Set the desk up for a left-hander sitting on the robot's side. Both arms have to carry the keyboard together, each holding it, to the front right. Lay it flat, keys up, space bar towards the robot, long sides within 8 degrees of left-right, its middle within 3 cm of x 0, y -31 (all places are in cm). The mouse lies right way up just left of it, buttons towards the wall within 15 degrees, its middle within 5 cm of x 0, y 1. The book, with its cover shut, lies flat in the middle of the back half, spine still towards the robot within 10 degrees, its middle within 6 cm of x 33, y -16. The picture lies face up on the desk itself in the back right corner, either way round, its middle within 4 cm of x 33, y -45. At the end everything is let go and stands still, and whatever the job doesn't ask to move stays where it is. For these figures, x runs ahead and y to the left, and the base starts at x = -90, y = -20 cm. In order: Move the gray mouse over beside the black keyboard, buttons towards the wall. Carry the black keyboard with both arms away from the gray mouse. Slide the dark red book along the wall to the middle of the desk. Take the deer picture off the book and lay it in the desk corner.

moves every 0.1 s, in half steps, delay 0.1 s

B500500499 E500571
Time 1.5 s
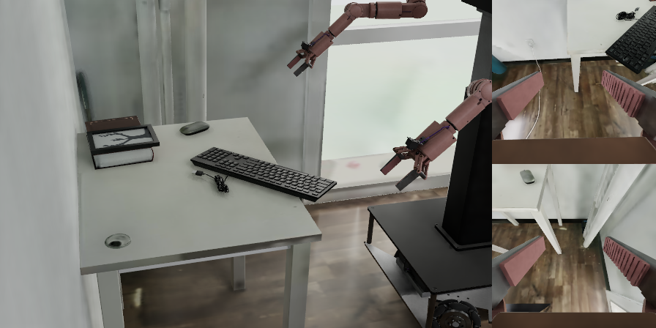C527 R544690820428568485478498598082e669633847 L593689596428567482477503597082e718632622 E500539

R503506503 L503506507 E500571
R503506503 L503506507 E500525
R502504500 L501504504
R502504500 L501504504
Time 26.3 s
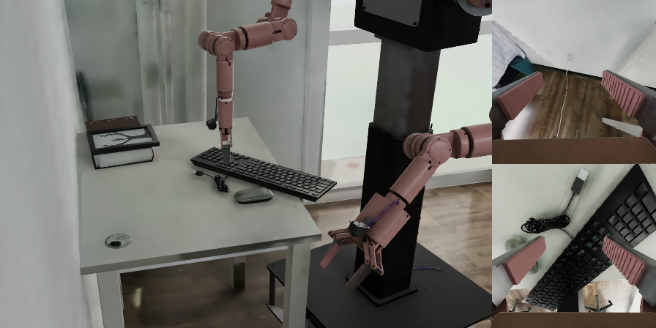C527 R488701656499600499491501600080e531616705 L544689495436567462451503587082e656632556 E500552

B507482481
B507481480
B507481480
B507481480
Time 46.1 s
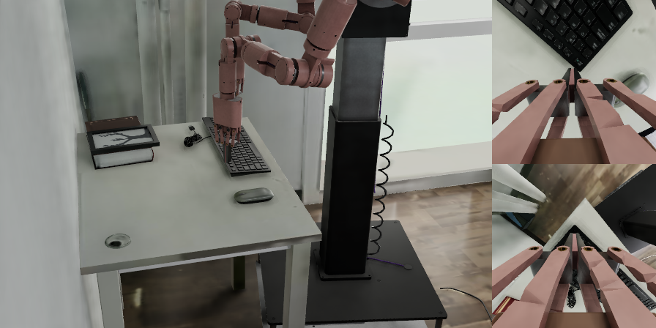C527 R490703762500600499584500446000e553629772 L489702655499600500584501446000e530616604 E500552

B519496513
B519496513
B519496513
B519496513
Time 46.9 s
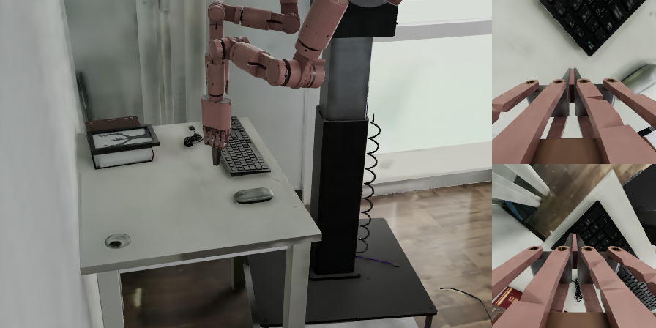C527 R477703758500600499587500450000e540629771 L482702651499600500587501450000e525616602 E500552

B519496512
B519496513
B519496513
B519496513
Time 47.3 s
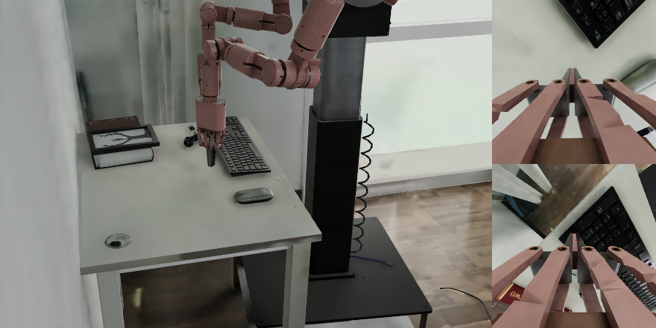C527 R471703756500600499588500453000e533629771 L478702649499600500588501452000e522616601 E500552

B519496513
B519496513
B519496513
B520495513
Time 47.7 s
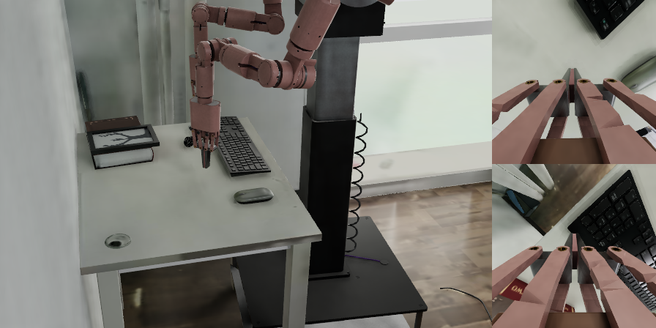C527 R464703753500600499589500455000e526629770 L474702647499600500589501455000e520616600 E500552

B520495513
B520495513
B519496513
B519496513
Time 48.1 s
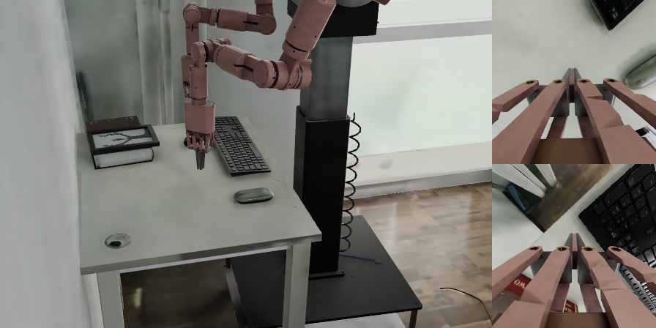C527 R458703751500600499590500457000e519629769 L470702644499600500590501457000e517616599 E500552

B519496513
B519496513
B519496513
B519496513
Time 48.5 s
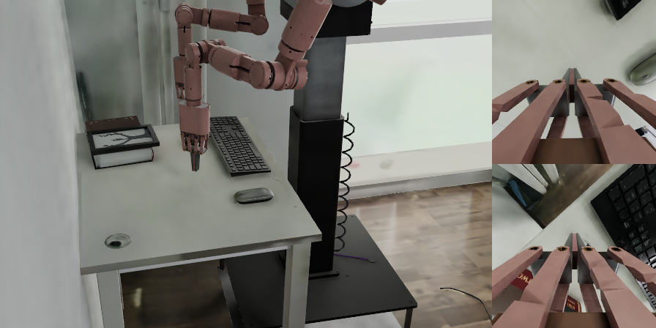C527 R451703748500600499591500460000e513629767 L467702642499600500591501459000e515616597 E500552

B519496512
B519495512
B519495513
B515496509
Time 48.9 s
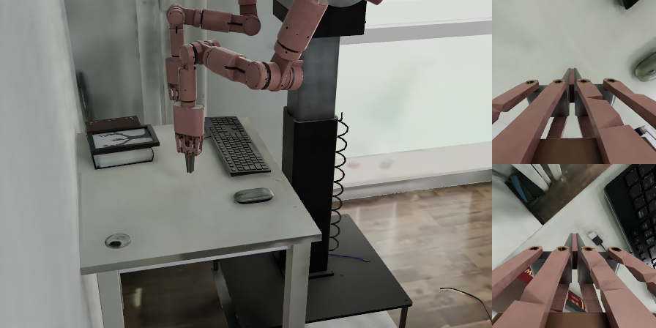C527 R445703745500600499592500462000e506629766 L463702639499600500592501462000e513616596 E500552

B510497506
B505498503
hold
hold
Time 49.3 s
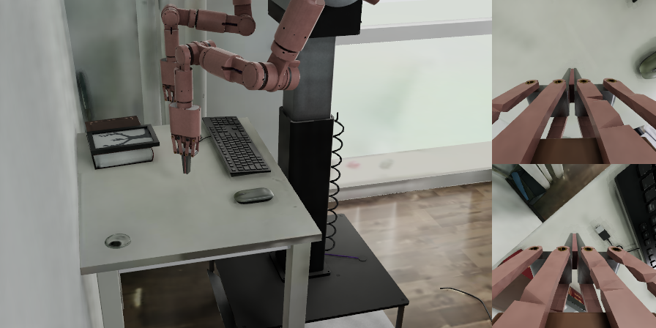C527 R442703744500600499593500463000e502629765 L461702638499600500593501463000e511616596 E500552

hold
Re498500500
R497500497500496500500e498500501
R496502493498490501500e495502503
R492502490496486501500e496502507
R491504487496482501500e492502508
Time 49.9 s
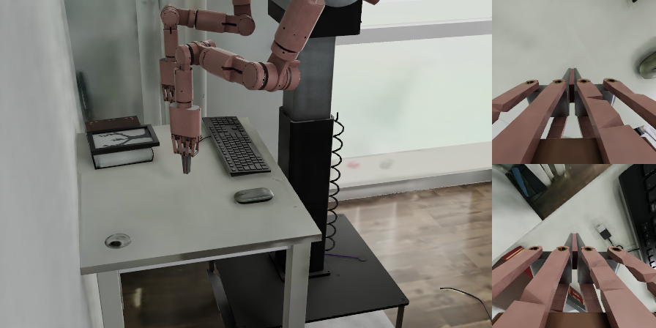C527 R441703743499600498595500468000e502629766 L461702638499600500593501463000e511616596 E500552

R488504482495478505500e493502511
R487502480495474505500e493504513
R487502480495470505500e488502514
R485504478492468506500e490504516
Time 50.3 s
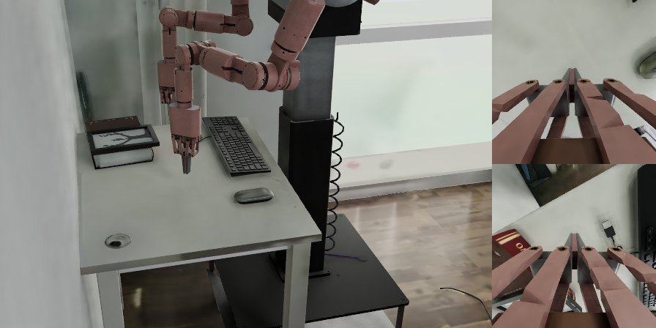C527 R439704739497600494599502486000e500630768 L461702638499600500593501463000e511616596 E500552

R486504474492464506500e488502515
R486504474492462506500e485502517
R485504471490460506500e482502520
R487504472490458508500e482502522
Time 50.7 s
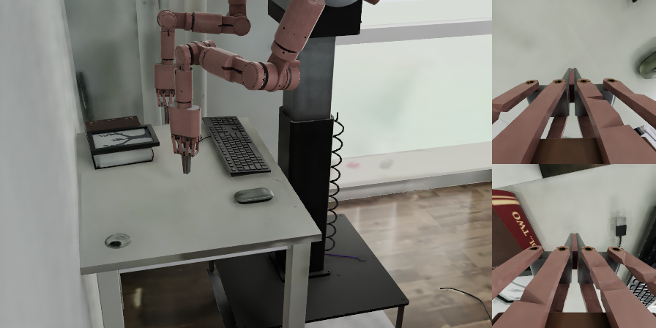C527 R435705732495599486599507515000e497630772 L461702638499600500593501463000e511616596 E500552

R487502472491456510500e484502523
R489502472491454510500e481500524
R489502472491454510500e479500524
R490502475491454512500e479500526
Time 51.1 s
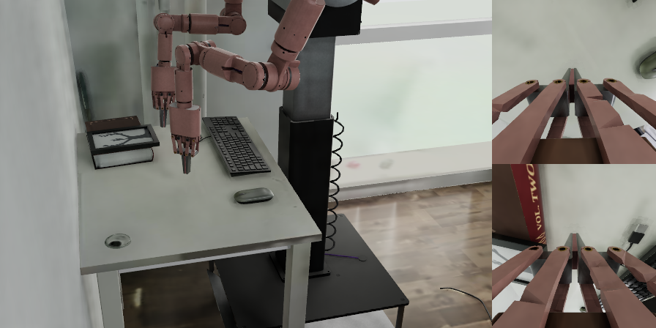C527 R433705726494597476586517548000e493631777 L461702638499600500593501463000e511616596 E500552

R492500475489452512500e480500528
R492500475491452512500e478498527
R491500477490452514500e478498529
R492500482490452516500e479496532
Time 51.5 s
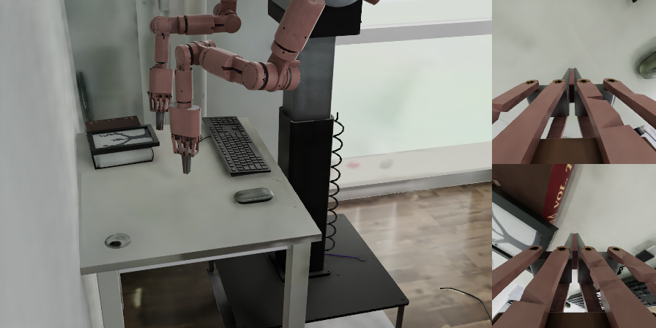C527 R431705719495594466560530574000e489630783 L461702638499600500593501463000e511616596 E500552

R491500485490456516500e481496532
R490500489490456516500e480494530
R490498491489456518500e477492531
R489498495489458518500e477492531
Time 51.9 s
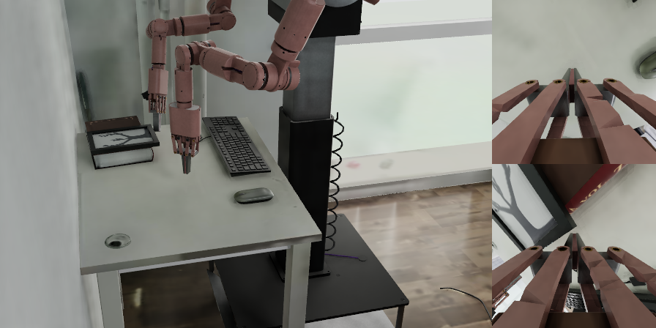C527 R429704716497590457525542587000e484629790 L461702638499600500593501463000e511616596 E500552

R487498501491460518500e477490531
R485498502491462520500e477490531
R482498506491462520500e477488531
R479496511493464521500e476486529
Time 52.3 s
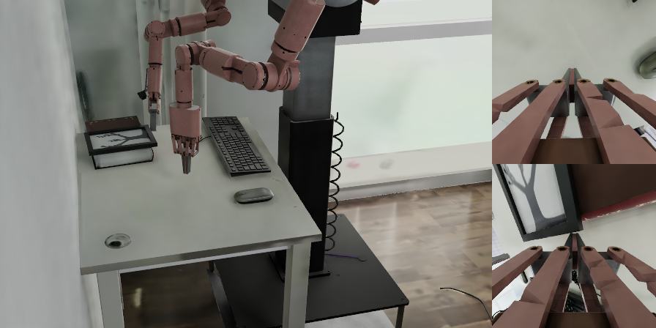C527 R426704715498586449489551586000e479627797 L461702638499600500593501463000e511616596 E500552

R476494512493468521500e478486529
R473496516495470521500e478484529
R470496519494472523500e480484530
R467496523494474523500e482484530
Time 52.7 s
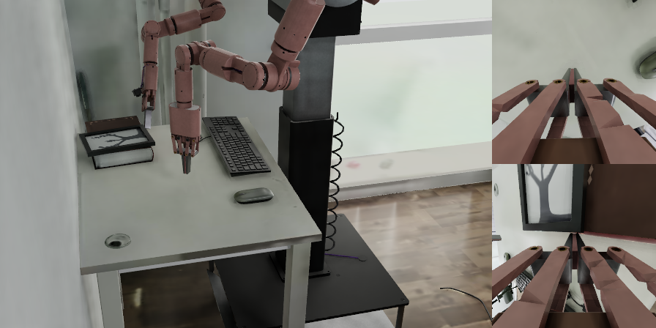C527 R421702717497582443459551576000e474624803 L461702638499600500593501463000e511616596 E500552

R466496526496474522500e480482528
R463494530498476522500e481482526
R459494531498480524500e485482527
R457494532498482524500e485482527
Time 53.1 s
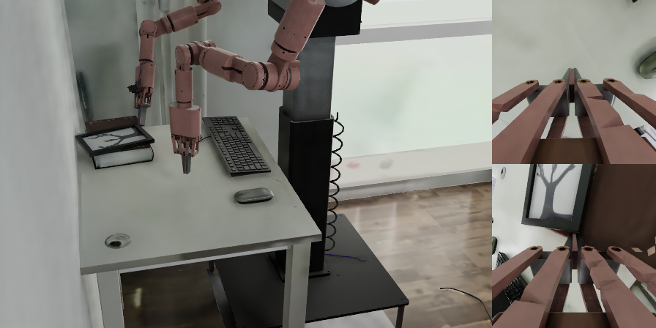C527 R415702723495580440437544564000e471620809 L461702638499600500593501463000e511616596 E500552

R453494538500484523500e483482525
R500500500500500500500 B500500500
R500500500500500500500
R474496512497484518500
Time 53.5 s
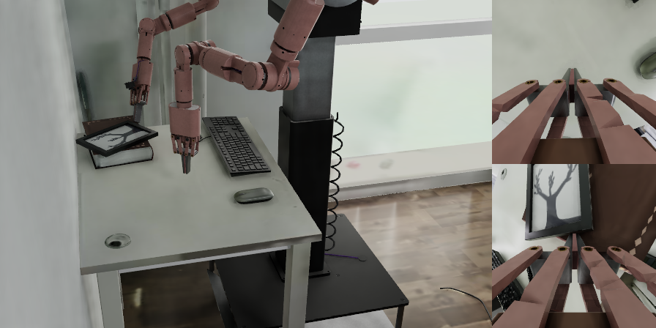C527 R411700725492579439431540560000e469618812 L461702638499600500593501463000e511616596 E500552

R489500510
R502500499
R500502500
hold
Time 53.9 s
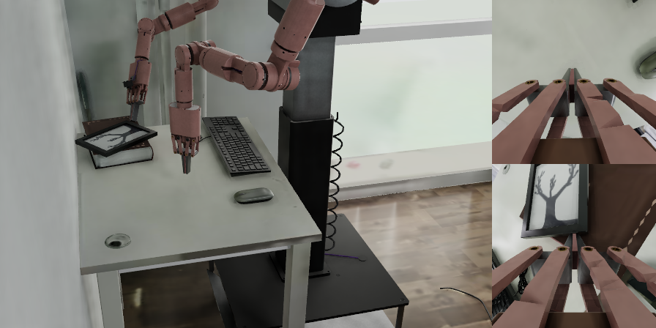C527 R408700726491578439427536557000e468617813 L461702638499600500593501463000e511616596 E500552

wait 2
R504492509
R508484517
R505490514
R494492515501500502500
R487490519503498505500
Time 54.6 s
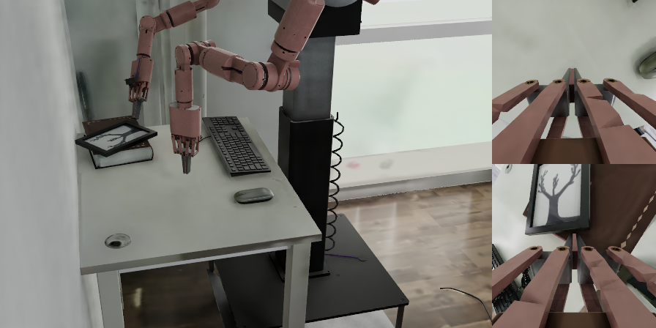C527 R410698728491578439426536557000e469617816 L461702638499600500593501463000e511616596 E500552

R486490521503496505500
R486490521501496504500
R484488521501496504500
R487490517
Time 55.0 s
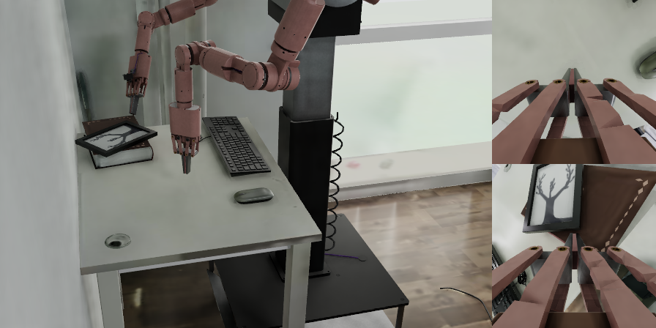C527 R407695733490579439424533556000e468615818 L461702638499600500593501463000e511616596 E500552

R483496516503498505500
R479500517504496507500
R479500517502494507500
R477498517502496507500
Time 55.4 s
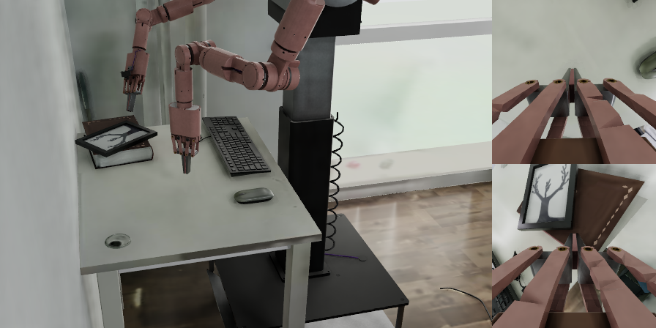C527 R404695736489580441421529554000e467614820 L461702638499600500593501463000e511616596 E500552

R477498517503496505500
R479500517503494505500
R477498517504496507500
R482498512503498505500
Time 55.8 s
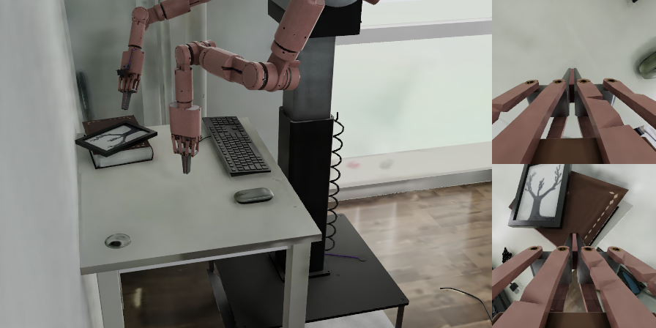C527 R399694740487581442418524552000e465612819 L461702638499600500593501463000e511616596 E500552

R483502510501496504500
R478506513502494507500
R478506513504496507500
R478506513502496507500
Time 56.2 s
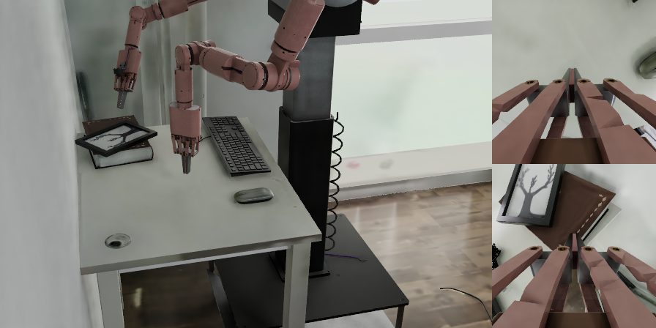C527 R394695744485581444415518549000e463611818 L461702638499600500593501463000e511616596 E500552

R481506512502494507500
R483504510503496505500
R483502508503498505500
R486504507501498504500
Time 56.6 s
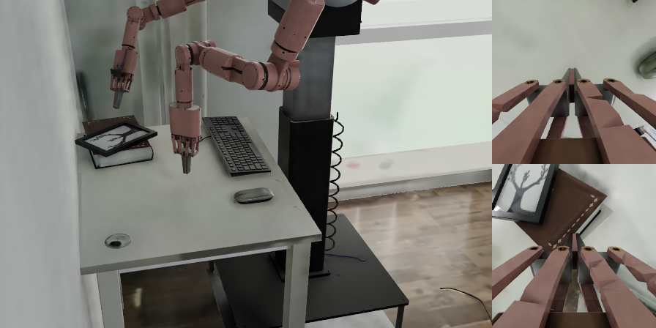C527 R390696746483582445413513547000e462611817 L461702638499600500593501463000e511616596 E500552

R488504507501496504500
R491502504
R493504502501498502500
R493506504501496504500
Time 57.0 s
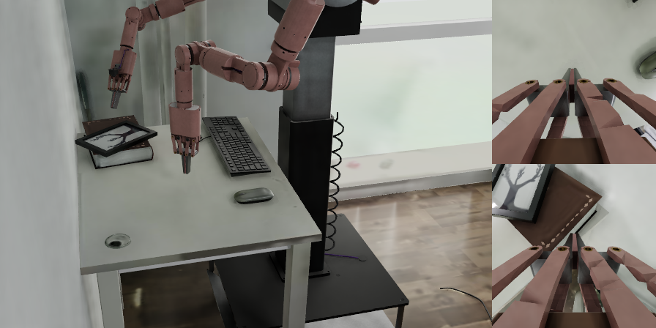C527 R388697747482582445411510545000e461611816 L461702638499600500593501463000e511616596 E500552

R491506504501498504500
R493506502503498503500
R494506500
R493504502501498504500
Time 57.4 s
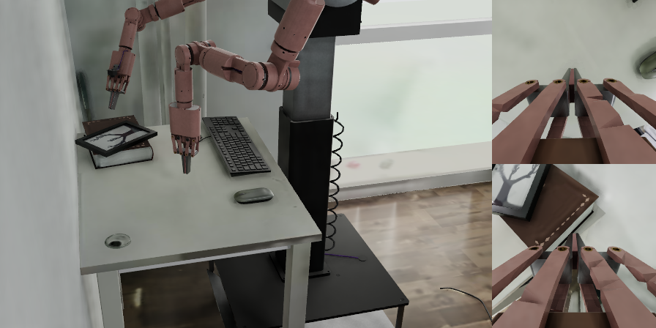C527 R386698748481582446410507543000e461611815 L461702638499600500593501463000e511616596 E500552

R495504503
R498506501501498502500
R496504501
R496502501500498502500
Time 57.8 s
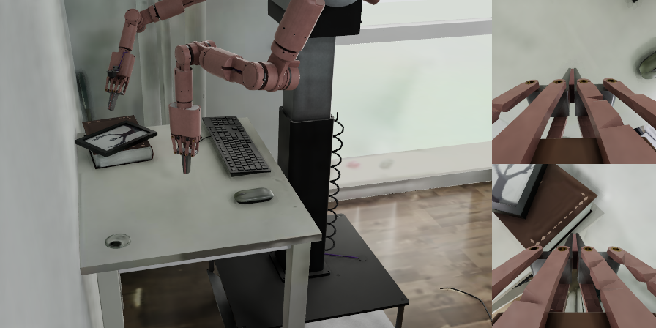C527 R385699749479582447409504542000e460611814 L461702638499600500593501463000e511616596 E500552

R496502501
R498504501501498502500
R496504501
R498504501
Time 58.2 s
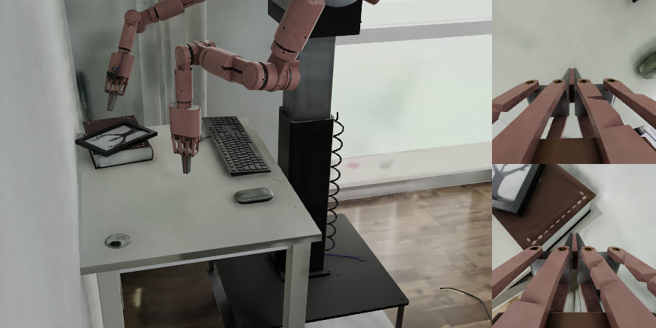C527 R384700749479582447409503541000e460611814 L461702638499600500593501463000e511616596 E500552

R498502501501498502500
R496504501
R496504501
R498502501500498502500
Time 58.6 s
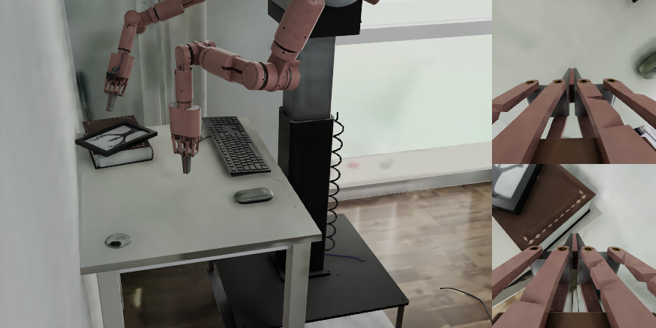C527 R384700749478582447408502540000e460611813 L461702638499600500593501463000e511616596 E500552

R498502501
R498504501
hold
hold
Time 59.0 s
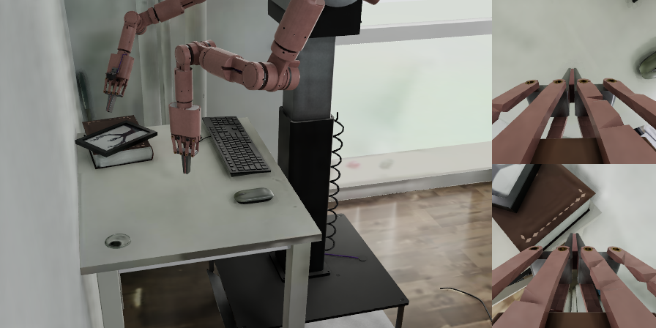C527 R383701750478582447408501539000e460611812 L461702638499600500593501463000e511616596 E500552

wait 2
L498502500500498502500e500502498
L492504500501494504500e502502499
L483506502502490507500e504504499
L475510502502482509500e504504499
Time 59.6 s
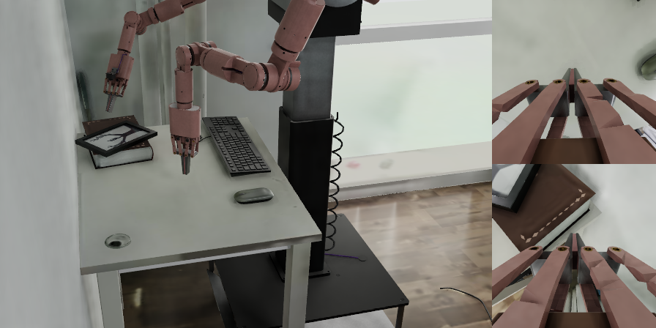C527 R383701750478582447408501539000e460611812 L460703638497600500594503466000e511617595 E500552

L468512502503478511500e504504499
L462510503504474516500e507506498
L456512501506470518500e509508496
L453512505508470518500e509508498
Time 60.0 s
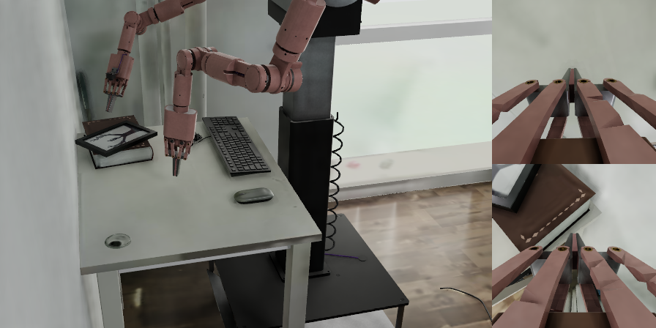C527 R383701750478582447408501539000e460611812 L451705639484599502598516488000e513618595 E500552

L451510506510468519500e509508498
L449508507513466520500e511508497
L448506509515464520500e513510497
L449504514517466521500e513510497
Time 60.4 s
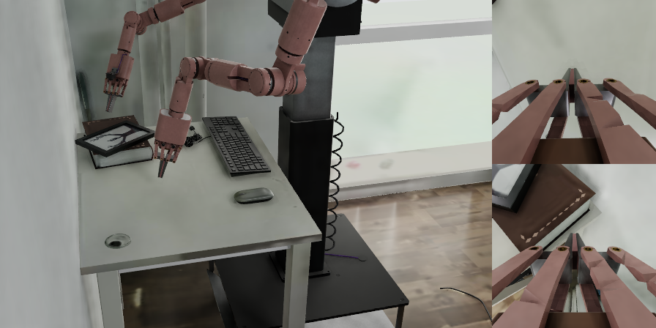C527 R383701750478582447408501539000e460611812 L440706640470595505595529513000e515620594 E500552

L450500516519468521500e514510495
L454498519524468521500e514510495
L459494524526472519500e516510496
L466494526527474517500e516510496
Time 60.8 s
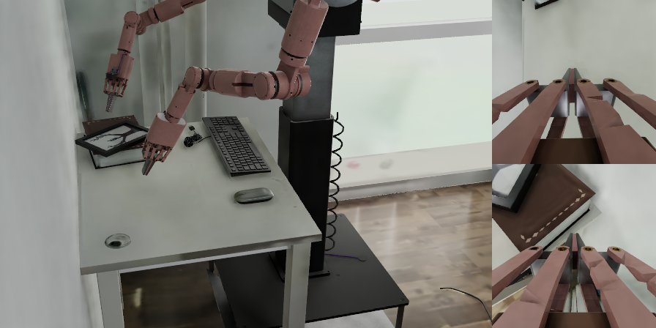C527 R383701750478582447408501539000e460611812 L429705645453587511582539542000e518622594 E500552

L471492532529476516500e514510495
L478492536529480514500e514510495
L486492538530484510500e515508498
L491490541529486507500e513508497
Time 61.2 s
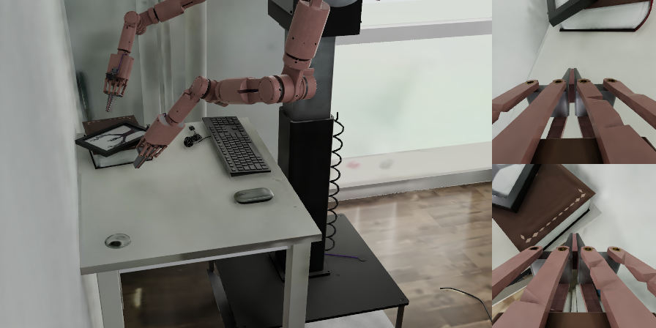C527 R383701750478582447408501539000e460611812 L423703652440577521568535564000e521624593 E500552

L497490543530488506500e513508497
L506492543530492504500e514508495
L510496540527492501500e514508495
L514496541525496498500e511506499
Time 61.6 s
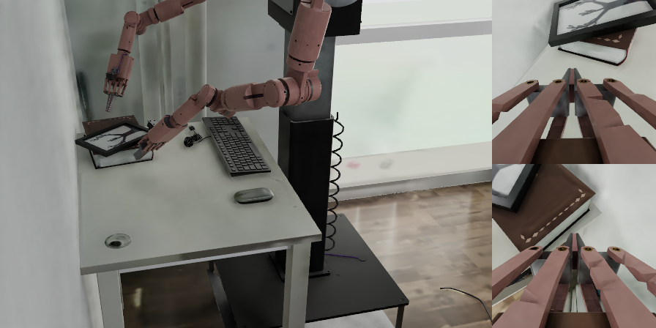C527 R383701750478582447408501539000e460611812 L422701661435569533561521576000e524625592 E500552

L517496539523498498500e511506497
L518498534519498497500e509506496
L520498528517498498500e509504498
L515498522513498497500e507504498
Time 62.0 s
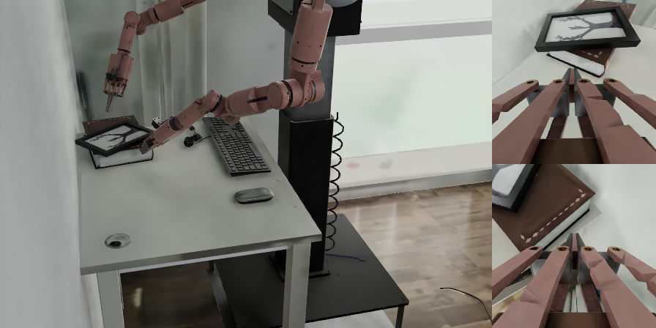C527 R383701750478582447408501539000e460611812 L426700670435563543559505581000e526626592 E500552

L512502516509500496500e504502499
L508500510506500500500e502502499
L503500505e500500500
hold
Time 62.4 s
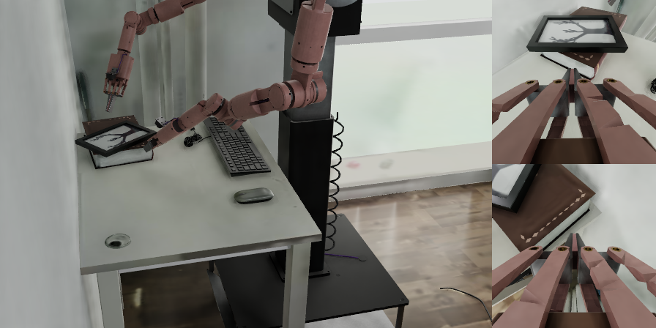C527 R383701750478582447408501539000e460612812 L428700672436562546559501581000e527627591 E500552

hold
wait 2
R501510496 L501512504
R500522492502500500500 L498524508
R502520492 L498518508
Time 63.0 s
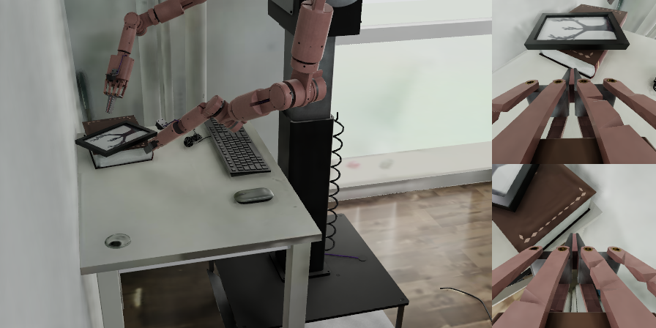C527 R383702749478582447408500539000e460612811 L428702672436562546559502580000e527627593 E500552

R502518492 L498518508
R502524492 L498524510500502498500
R501520494 L498520508e501490537
R500518492 L496518507
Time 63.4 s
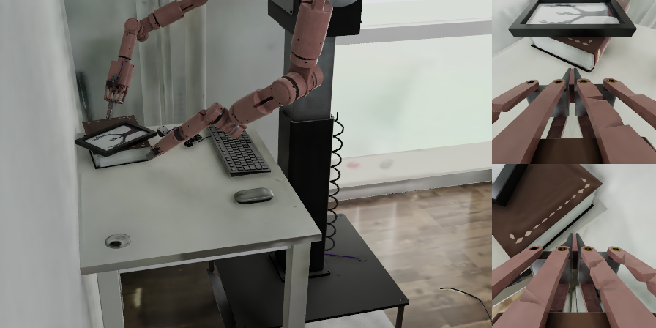C527 R383707748478582448408500539000e459613807 L428708673438563546560501580000e529626601 E500552

R500522492 L495522511
R502518492 L496518507
R504512491 L495510511
R507502481 L493500519
